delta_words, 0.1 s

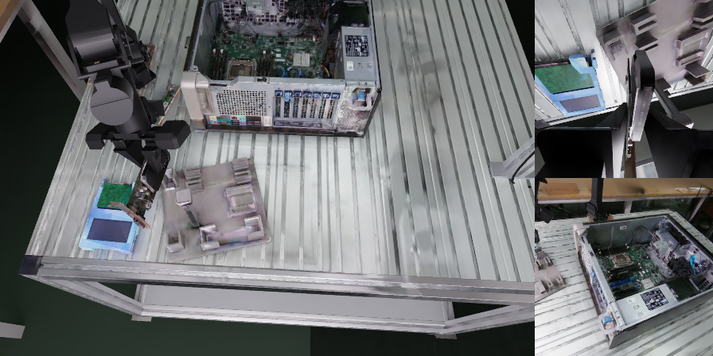R -228 613 339, 15 90 -42, 96 -22 -14, 13. Camera 749, 0 89 46, 100 0 0

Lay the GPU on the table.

R left 11 up 6 away 13 tipnear 1 cw 18 tipright 9 close 13
